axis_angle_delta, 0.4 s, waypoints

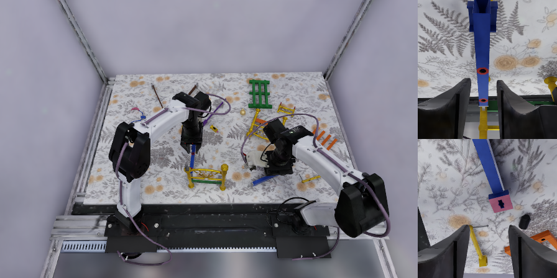R 192 -245 94, 3 6 -100, 99 10 4, 40. L 277 90 92, 0 -2 -100, -7 -100 2, 27. Camera -180 10 949, 51 2 -86, 0 -100 -2

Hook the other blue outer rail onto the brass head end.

right position: -0.5 4.2 -2.0; rotation: -0.22 0.05 0.97 21.9; gripper: 4.1
left position: 0.0 0.0 -0.3; rotation: 0.80 0.18 -0.58 0.8; gripper: 2.8
